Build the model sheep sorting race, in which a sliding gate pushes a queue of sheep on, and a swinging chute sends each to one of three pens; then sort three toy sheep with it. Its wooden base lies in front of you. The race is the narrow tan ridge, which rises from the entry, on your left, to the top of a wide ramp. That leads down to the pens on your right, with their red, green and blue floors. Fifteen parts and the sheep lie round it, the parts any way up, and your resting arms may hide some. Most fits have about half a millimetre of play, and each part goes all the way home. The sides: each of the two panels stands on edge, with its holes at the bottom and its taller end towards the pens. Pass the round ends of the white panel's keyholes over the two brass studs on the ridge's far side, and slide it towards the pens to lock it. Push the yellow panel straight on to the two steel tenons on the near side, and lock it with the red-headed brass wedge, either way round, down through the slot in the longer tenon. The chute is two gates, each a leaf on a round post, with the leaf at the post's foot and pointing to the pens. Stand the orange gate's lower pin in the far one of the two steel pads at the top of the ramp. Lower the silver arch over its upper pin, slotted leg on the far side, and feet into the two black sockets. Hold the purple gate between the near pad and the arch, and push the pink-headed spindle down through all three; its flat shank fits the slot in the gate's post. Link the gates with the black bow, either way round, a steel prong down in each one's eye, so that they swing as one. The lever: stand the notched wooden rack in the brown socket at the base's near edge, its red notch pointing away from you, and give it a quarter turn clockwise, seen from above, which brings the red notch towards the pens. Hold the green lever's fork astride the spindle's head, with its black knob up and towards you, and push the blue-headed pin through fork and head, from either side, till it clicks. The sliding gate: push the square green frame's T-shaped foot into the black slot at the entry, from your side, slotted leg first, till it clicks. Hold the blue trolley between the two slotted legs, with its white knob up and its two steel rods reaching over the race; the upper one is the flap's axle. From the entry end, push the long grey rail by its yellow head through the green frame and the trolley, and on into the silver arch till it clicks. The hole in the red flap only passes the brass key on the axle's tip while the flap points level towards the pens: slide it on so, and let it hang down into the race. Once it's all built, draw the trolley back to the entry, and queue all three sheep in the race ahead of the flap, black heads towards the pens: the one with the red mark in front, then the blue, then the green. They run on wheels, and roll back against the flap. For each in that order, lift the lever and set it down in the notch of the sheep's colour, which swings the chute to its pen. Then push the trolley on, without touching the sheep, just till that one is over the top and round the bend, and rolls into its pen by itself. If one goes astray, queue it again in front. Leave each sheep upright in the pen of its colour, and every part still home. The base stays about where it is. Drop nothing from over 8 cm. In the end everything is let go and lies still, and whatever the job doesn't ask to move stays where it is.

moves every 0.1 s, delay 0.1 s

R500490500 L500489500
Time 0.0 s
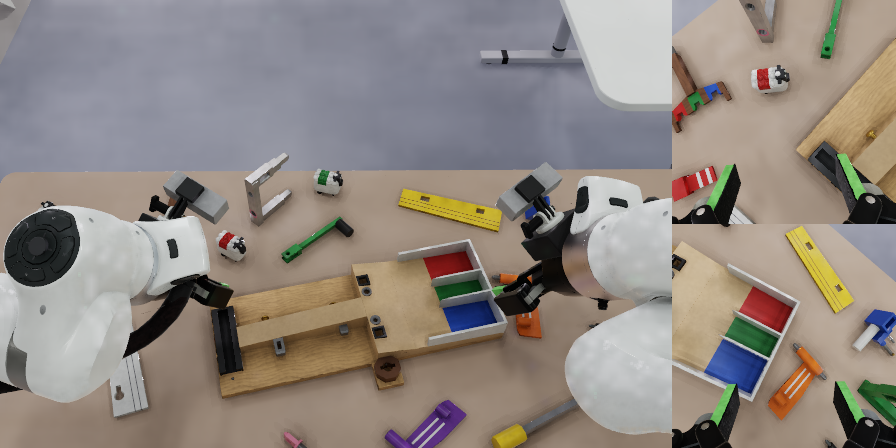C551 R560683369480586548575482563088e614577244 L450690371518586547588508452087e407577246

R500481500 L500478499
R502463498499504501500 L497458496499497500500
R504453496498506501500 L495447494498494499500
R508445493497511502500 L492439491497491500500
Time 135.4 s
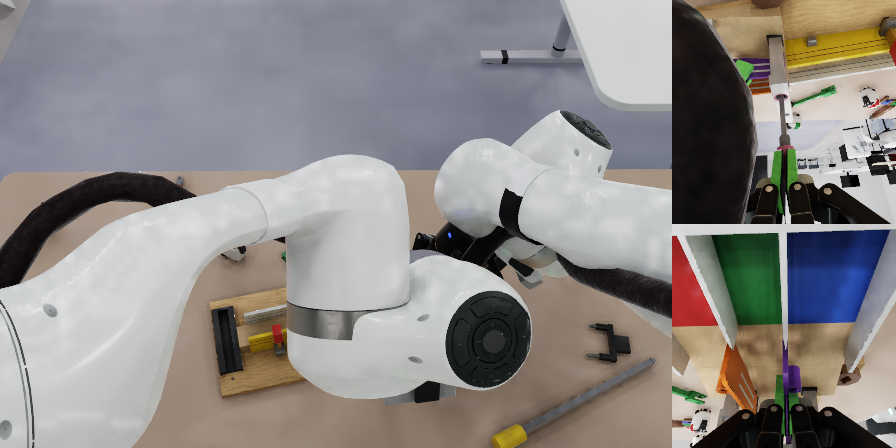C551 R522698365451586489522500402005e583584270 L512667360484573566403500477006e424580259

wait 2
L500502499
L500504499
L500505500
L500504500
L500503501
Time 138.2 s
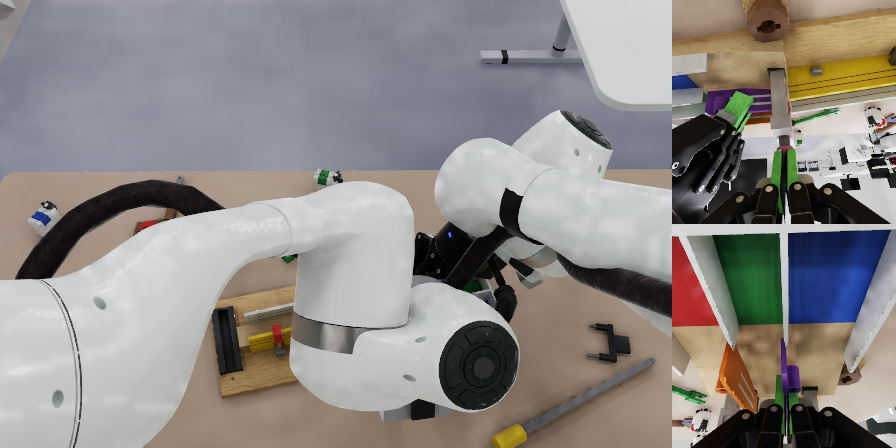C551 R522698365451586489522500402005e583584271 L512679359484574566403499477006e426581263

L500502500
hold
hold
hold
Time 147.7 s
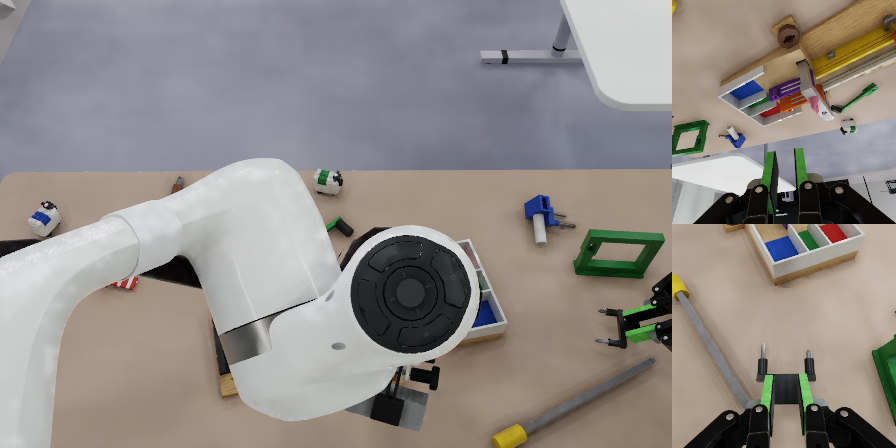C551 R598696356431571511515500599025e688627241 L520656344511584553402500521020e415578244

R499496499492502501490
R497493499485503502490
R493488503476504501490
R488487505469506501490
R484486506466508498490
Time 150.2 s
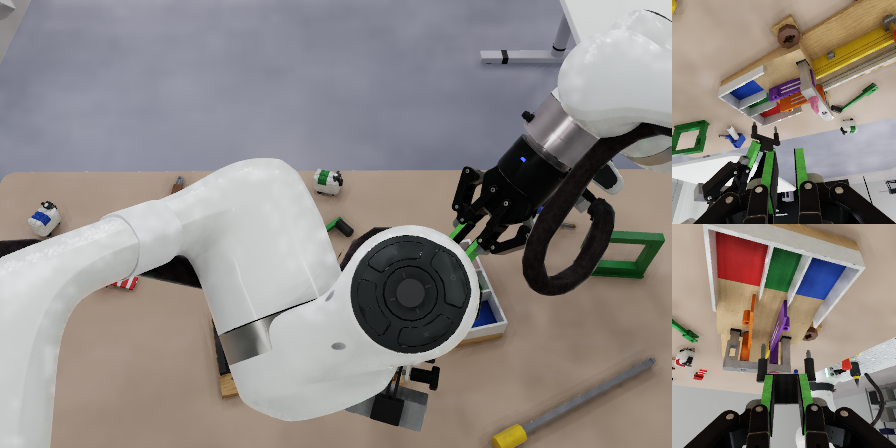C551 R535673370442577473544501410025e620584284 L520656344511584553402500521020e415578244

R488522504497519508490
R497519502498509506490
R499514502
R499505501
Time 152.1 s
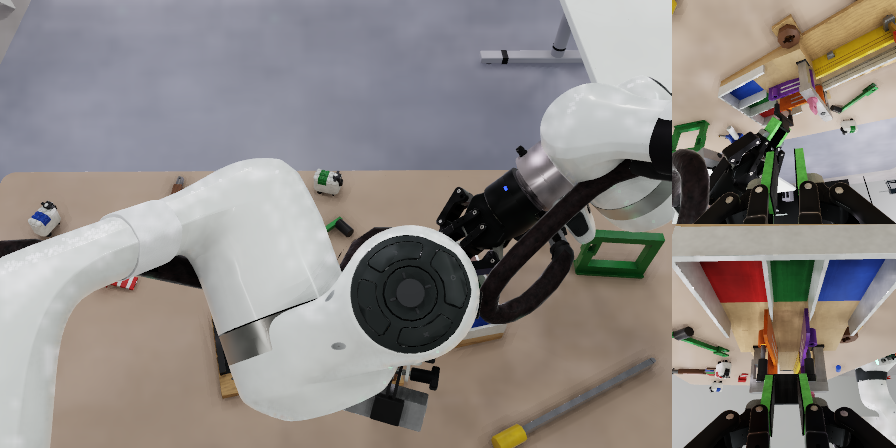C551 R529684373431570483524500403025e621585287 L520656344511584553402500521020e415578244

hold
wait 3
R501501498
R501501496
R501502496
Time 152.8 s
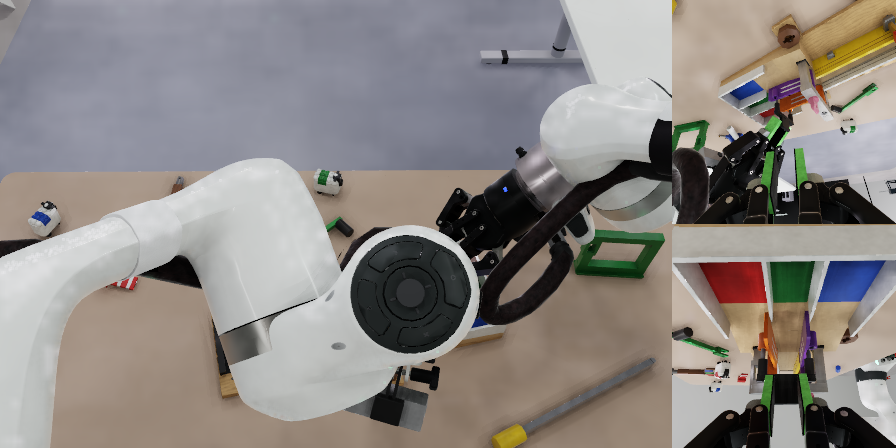C551 R529684372431570483524500403025e622585287 L520656344511584553402500521020e415578244

R500502498
R500503499
R500503500
R500503500
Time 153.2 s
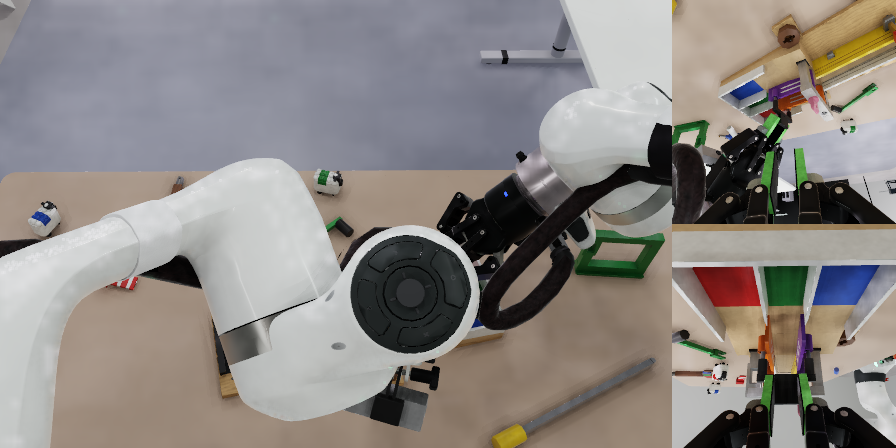C551 R529685371431571483524500403025e621585287 L520656344511584553402500521020e415578244

R500504500
R500503500
hold
hold
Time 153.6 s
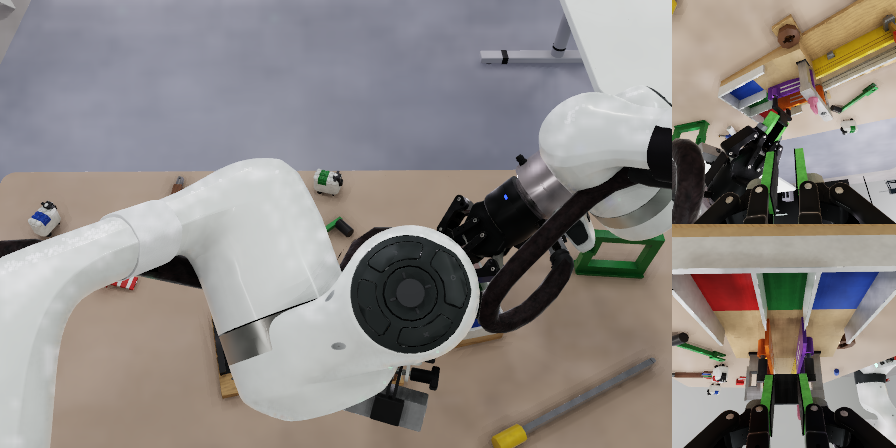C551 R530686371431570483524500403025e622585287 L520656344511584553402500521020e415578244

hold
R499501501
R500502500
R500503500
R500504500
R500503500
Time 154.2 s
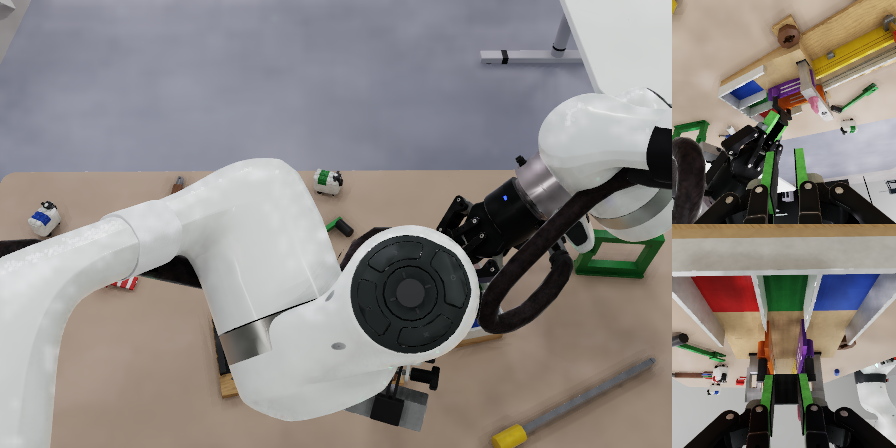C551 R529687371431570483524500403025e622585288 L520656344511584553402500521020e415578244

hold
hold
hold
R500500499500500499515
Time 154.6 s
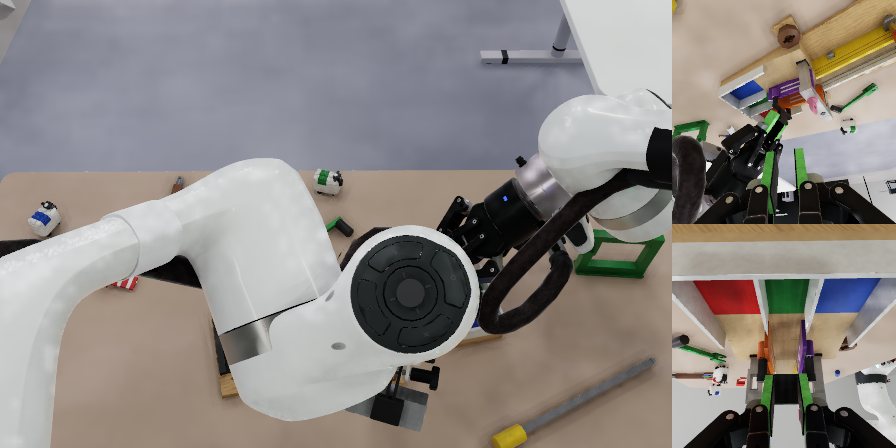C551 R530687371431570483524500403025e622586288 L520656344511584553402500521020e415578244

R501499500500500499515
R502498500500500499515
R503498501500500500509
R507494502 L498501501498494497500
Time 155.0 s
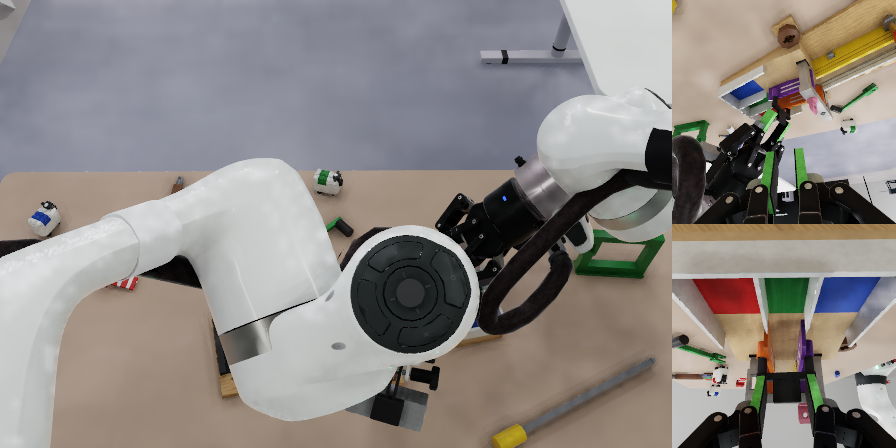C551 R530687371431571483524500403040e622585287 L520656344511584553402500521020e415578244

R510490503 L496502503496487494500
R519480504501497497500 L486506511493478491500
R526474505503494495500 L479510518491471488500
R540465508510484485500 L469515528490466486500
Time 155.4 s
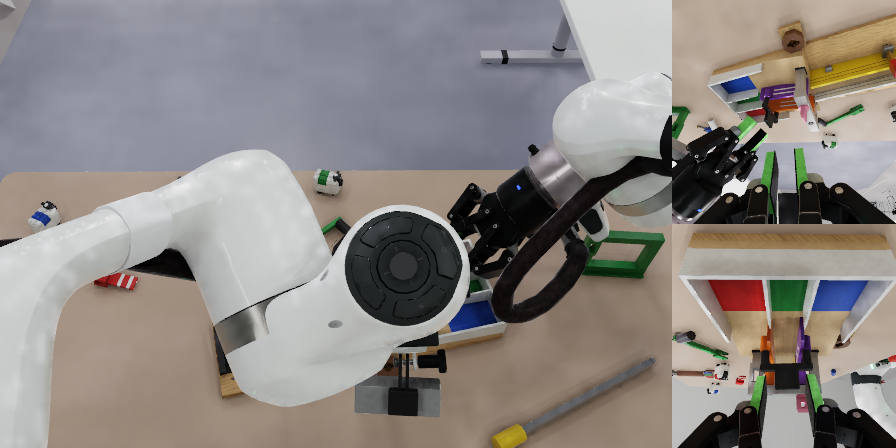C551 R537680373435574482529502404040e619583283 L514658348507588548402514488020e415578245

R550463509516475478500 L465517531491464485500
R552461510517473474500 L460519534491463486500
R550465509516474475500 L459520534491463487500
R546473509516475477500 L458521537492463488506
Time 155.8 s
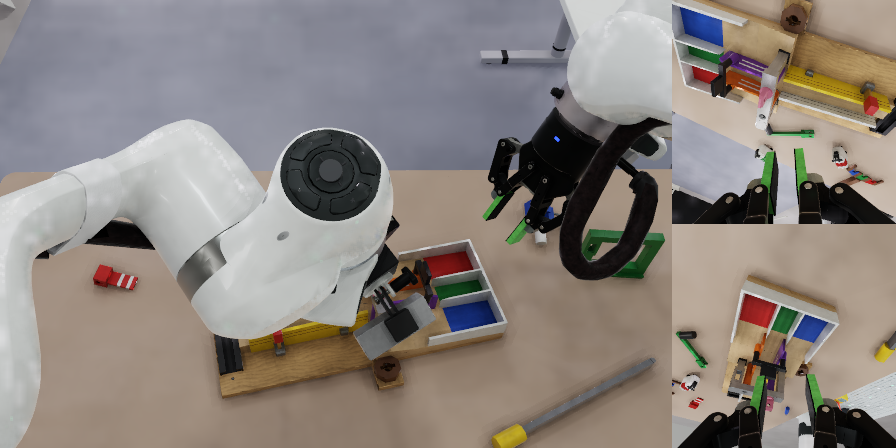C551 R555667377466593484561508421040e610580274 L499664360502592539424527441020e416578250

R540475507515476478500 L458520537492462488506
R525485503511483483500 L457521538493462489506
R514492501508489488500 L456521539493462490500
R507500501503494496500 L456521539493461491500
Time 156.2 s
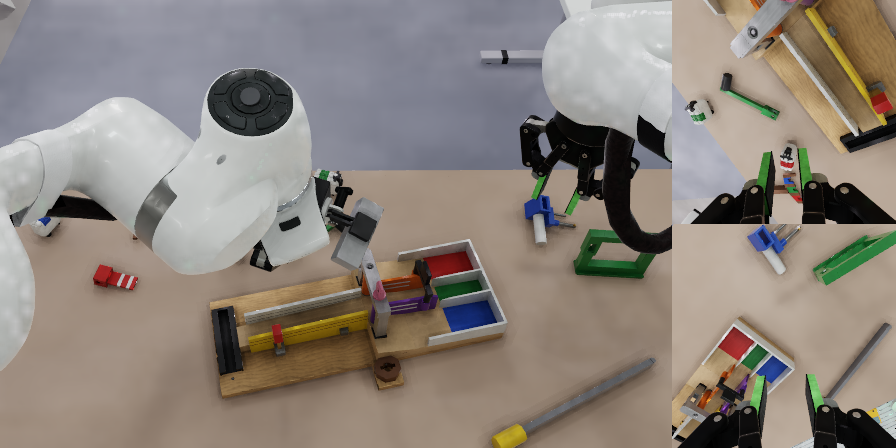C551 R568658380499600498584500446040e597579265 L477674378499596528482527405027e417579261

R505501501e504499499 L456521539493461491500
L456521539494461492500
L457521539494461492500
L458520538494461493506
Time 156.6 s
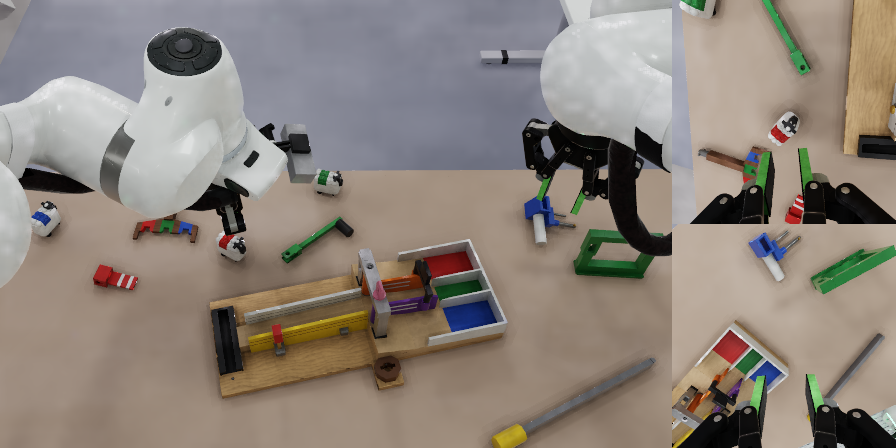C551 R569658380499600499585500448040e597579264 L457684394498598518543517411027e416583275

L458520538494461494506
L460519536494460495505
L462518536494460495500
L468515530494463496500
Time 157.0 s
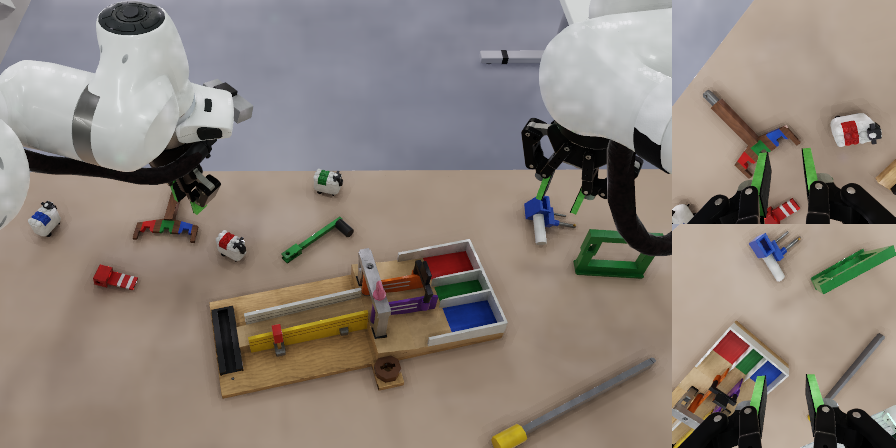C551 R569658380499600499585500447040e597579264 L439692409499600509588505452034e415590290

L473513525495465497500
L486508515496474498500
L494503508497482499500
L500501502498491500500
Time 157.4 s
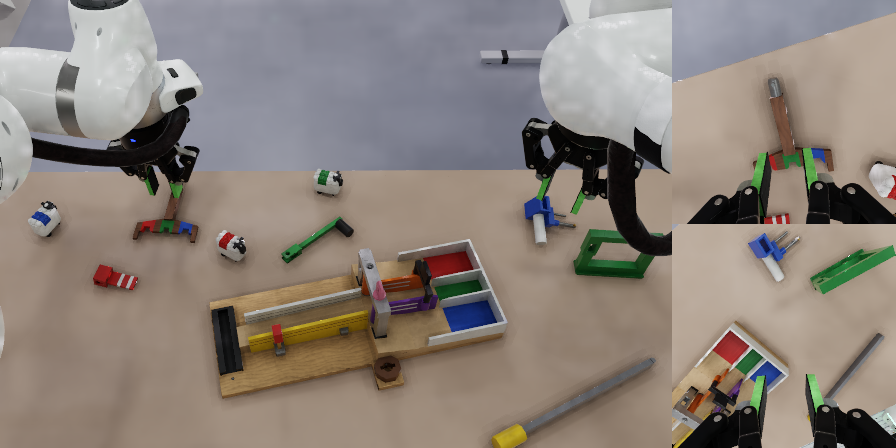C551 R569658380499600499585500447040e597579264 L431695416501600504599500488034e414595298

hold
hold
hold
hold
hold
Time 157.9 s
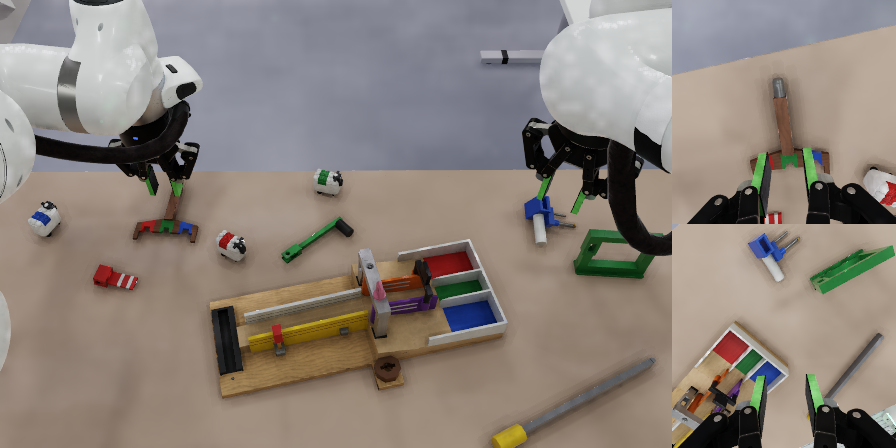C551 R569658380499600499585500447040e597579264 L431695416500600503600500493034e415596299

hold
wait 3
L500505499
L500510499501500499500
L499517499
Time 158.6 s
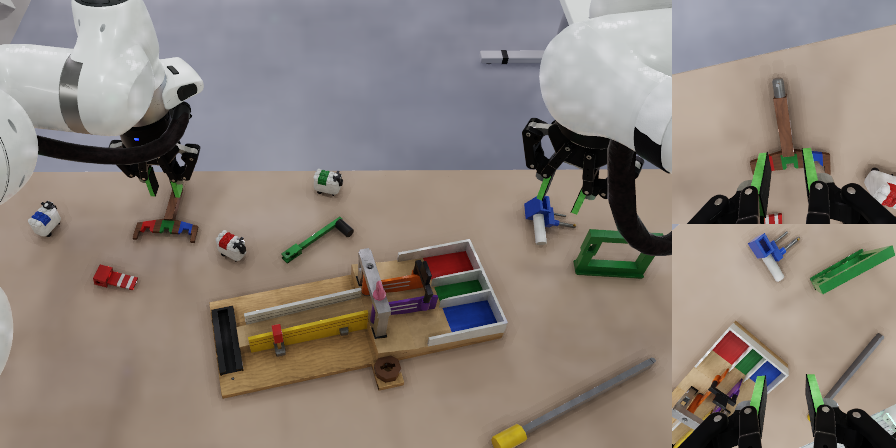C551 R569658380499600499585500447040e597579264 L431697416500600502600500493034e415597300

L499521498
L500521499
L501519501
L501513501
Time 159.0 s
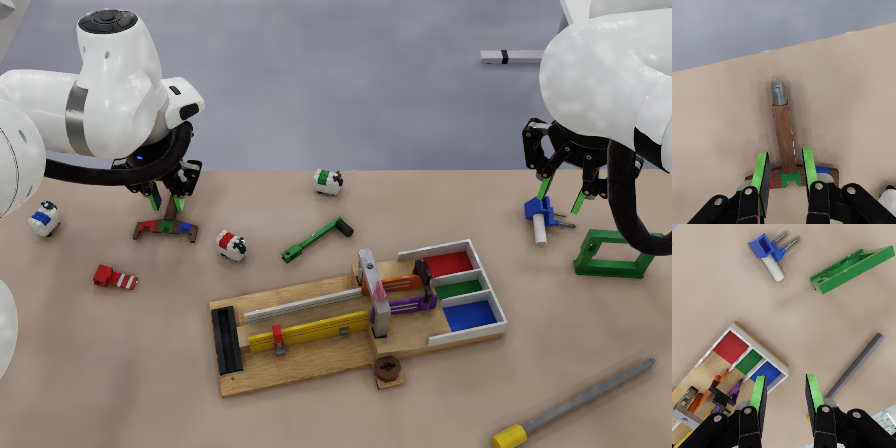C551 R569658380499600499585500447040e597579264 L430706416500600503600500493034e415598301

L501509501
L501504500
L501503500
L501502500501500499466
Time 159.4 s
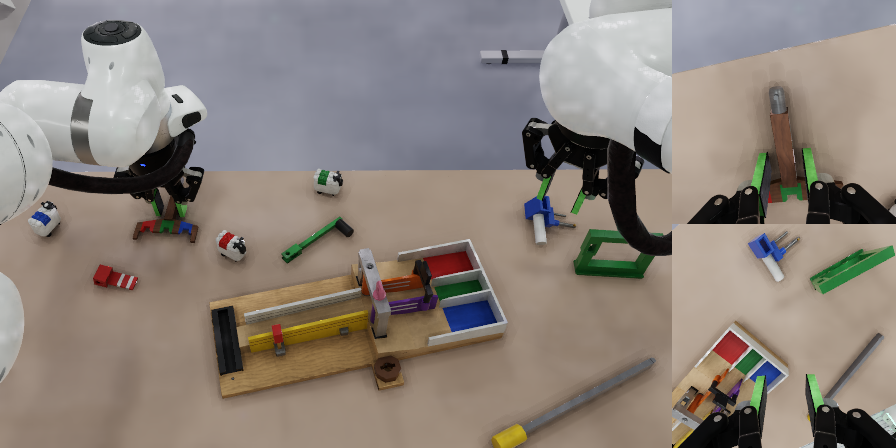C551 R569658380499600499585500447040e597579264 L430708416500600503600500493034e415599302

L501501500501500499466
L501501500501500499469
L500500499500500500480
L500499499500500500486
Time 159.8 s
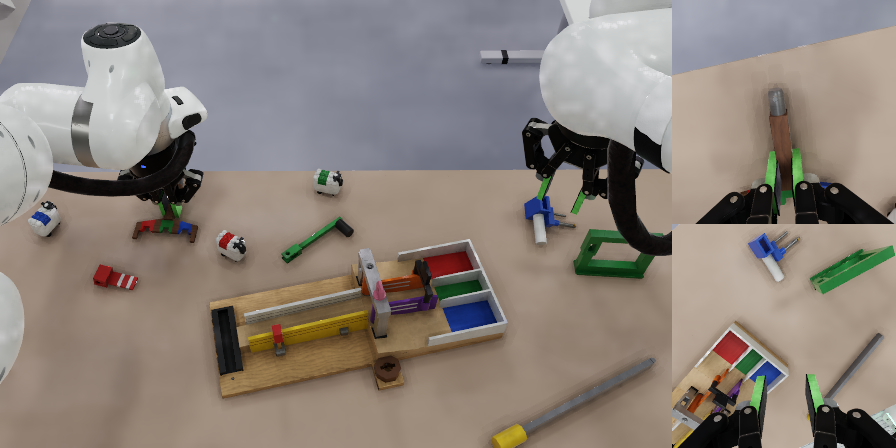C551 R569658380499600499585500447040e597579264 L430709416501600504600500493014e415599302

L500499499500500500486
L500499499500500500486
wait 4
L500492499
L500486499
L500474500
L500469500
